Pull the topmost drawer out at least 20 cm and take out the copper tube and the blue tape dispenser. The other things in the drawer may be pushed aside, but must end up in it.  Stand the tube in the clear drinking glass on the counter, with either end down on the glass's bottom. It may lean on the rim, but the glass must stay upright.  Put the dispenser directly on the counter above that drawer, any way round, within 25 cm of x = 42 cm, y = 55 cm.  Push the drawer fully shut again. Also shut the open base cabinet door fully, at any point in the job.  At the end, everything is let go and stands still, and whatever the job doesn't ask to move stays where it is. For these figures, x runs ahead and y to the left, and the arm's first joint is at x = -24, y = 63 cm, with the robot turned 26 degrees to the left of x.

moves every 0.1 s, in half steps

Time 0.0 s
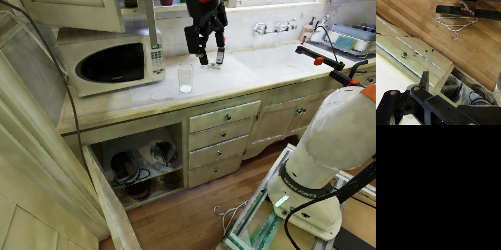C543 R519549373529595507443523421084e601487308

R481518485500506502460
R464538469499514504460
R446554457501518506460
R438564449501522506460
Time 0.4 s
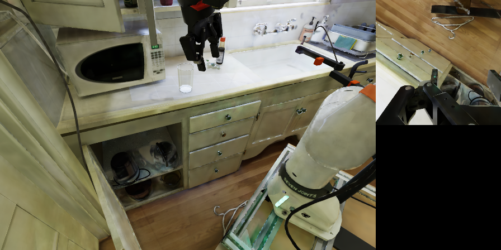C543 R515553370528596505439522424058e599487308

R434566448500524508460
R436564448500524508460
R436562448500524508460
R434562448500524508464
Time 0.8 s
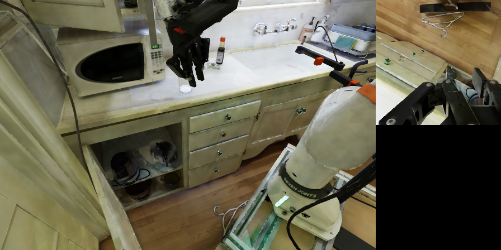C543 R506563362525597503431520431022e596486310

R434562448500524508473
R434564448500524508482
R434564448500526508491
R436562448500526508500
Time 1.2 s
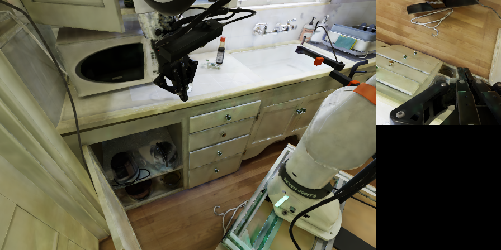C543 R497572355522598501423518439000e592485311

R436562446498526508500
R434564446498526508500
R434562446498524508500
R434564446498524508500
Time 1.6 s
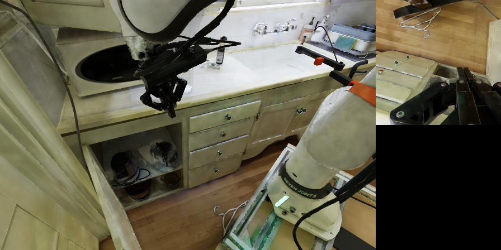C543 R488581347518598498416515448000e587485314

R434564446498524508500
R434564446498526508500
R434564446498526508500
R433564444498526508500
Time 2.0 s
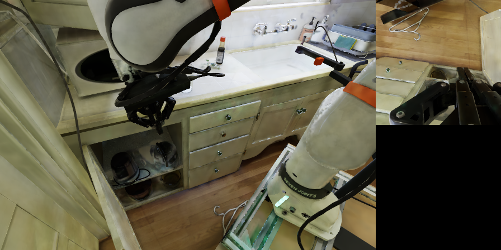C543 R479590340514599497410512457000e581485318

R435564444498526508500
R433564444498526508500
R433564445498524508500
R434562448498524508500
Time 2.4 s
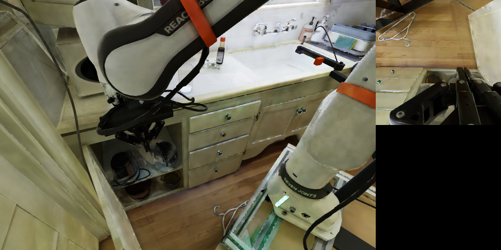C543 R470599332510599494405507468000e574485322

R434562450499524506500
R431562451501524506500
R429562451501524506500
R426562448499524506500
